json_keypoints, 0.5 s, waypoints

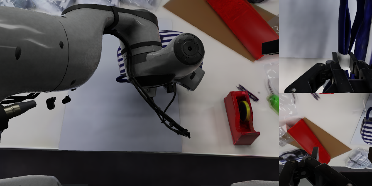R 354 -345 409, 52 1 -85, -3 100 0, 88. L 422 -67 181, 38 8 -92, 90 19 39, 25. Camera -6 -4 867, 46 2 -89, 1 -100 -2
{"right": {"points": [291.6, -346.5, 511.5, 356.1, -399.0, 409.5, 352.7, -291.0, 409.0]}, "left": {"points": [375.7, -76.9, 291.3, 441.6, -63.0, 189.5, 401.5, -71.6, 172.1]}}

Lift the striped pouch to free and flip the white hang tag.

{"right": {"points": [291.6, -346.5, 511.5, 356.2, -399.4, 409.6, 352.7, -290.6, 409.0]}, "left": {"points": [376.4, -77.6, 292.5, 431.6, -66.2, 186.0, 413.5, -70.1, 178.1]}}
